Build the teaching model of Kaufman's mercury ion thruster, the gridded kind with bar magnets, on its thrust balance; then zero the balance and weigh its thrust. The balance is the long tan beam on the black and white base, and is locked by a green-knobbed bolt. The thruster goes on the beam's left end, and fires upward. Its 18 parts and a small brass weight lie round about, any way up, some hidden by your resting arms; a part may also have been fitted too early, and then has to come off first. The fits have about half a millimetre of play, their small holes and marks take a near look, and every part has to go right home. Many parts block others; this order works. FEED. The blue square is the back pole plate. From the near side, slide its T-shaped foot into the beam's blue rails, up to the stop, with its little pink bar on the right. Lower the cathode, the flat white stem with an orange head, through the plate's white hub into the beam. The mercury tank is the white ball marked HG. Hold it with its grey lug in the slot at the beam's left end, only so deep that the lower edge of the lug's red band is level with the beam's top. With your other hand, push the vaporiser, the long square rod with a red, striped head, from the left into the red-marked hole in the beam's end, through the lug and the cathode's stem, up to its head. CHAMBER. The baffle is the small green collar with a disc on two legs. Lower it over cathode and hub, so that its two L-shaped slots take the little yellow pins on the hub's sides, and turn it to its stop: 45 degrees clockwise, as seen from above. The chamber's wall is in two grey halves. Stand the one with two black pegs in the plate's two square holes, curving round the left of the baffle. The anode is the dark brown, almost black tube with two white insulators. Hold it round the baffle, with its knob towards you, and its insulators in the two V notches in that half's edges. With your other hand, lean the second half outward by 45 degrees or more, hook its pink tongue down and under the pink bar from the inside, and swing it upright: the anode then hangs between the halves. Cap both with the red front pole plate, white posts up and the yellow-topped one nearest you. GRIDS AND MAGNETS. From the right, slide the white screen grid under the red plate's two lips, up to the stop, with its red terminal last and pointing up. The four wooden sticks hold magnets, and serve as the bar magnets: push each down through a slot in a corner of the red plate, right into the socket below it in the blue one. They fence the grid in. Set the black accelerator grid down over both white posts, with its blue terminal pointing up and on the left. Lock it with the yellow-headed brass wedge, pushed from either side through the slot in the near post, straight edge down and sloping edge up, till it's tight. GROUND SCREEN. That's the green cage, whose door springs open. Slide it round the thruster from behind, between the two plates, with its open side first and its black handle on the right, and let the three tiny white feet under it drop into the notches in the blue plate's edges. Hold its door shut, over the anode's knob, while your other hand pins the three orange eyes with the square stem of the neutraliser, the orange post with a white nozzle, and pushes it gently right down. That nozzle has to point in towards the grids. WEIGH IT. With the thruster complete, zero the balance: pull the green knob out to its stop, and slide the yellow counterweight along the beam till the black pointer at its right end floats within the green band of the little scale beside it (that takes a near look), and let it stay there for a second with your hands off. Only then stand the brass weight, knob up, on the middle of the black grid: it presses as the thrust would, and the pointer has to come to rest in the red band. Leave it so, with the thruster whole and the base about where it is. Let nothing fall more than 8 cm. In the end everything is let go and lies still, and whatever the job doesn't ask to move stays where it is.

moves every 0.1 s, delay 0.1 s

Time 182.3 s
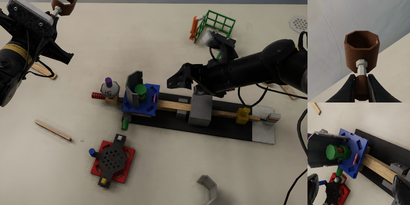C564 R517642332432571520573565519090 L445616362519527594583547470015

L540473482506497468490
L536474483506495465490
L527478482504493465490
L520482480502491466490
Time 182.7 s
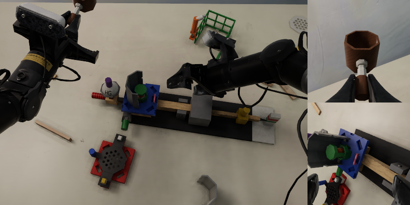C564 R517642332432571520573565519090 L460608356523514596595518474015

L512490479499489468490
L506496477497488470490
L499506475494486473490
L496512473491485475490
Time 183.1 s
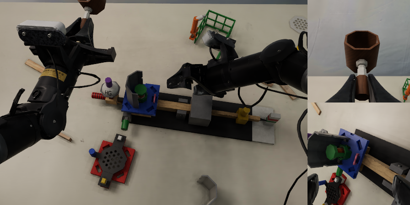C564 R517642332432571520573565519090 L466606349516509598597482485015

L491521471488484478490
L488527468486483479490
L485534464484482483490
L483539460482482486490
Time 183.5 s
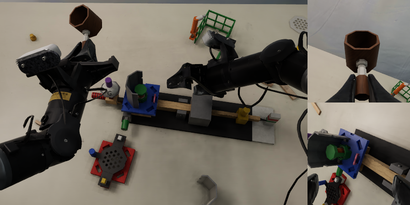C564 R517642332432571520573565519090 L465613339503520598589455506015

L486541460482485493490
L490540461482488498490
L509530473489499511490
L526521484496509521490
